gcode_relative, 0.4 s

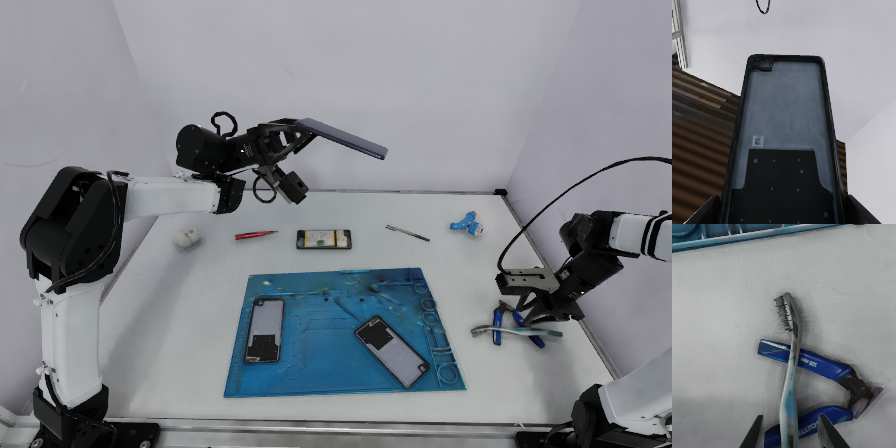R 232 -383 76, 0 37 -93, 100 -4 -1, 32. L 361 55 409, -12 -92 37, 92 -24 -30, 74. Camera -168 5 656, 76 1 -65, 2 -100 1

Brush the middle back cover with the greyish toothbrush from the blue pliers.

T1 G91 G1 X-0.2 Y-0.3 Z0.2 A0.2 B0.0 C0.0 S31.5
T2 G91 G1 X0.3 Y-0.1 Z1.8 A0.0 B0.1 C-0.2 S62.8
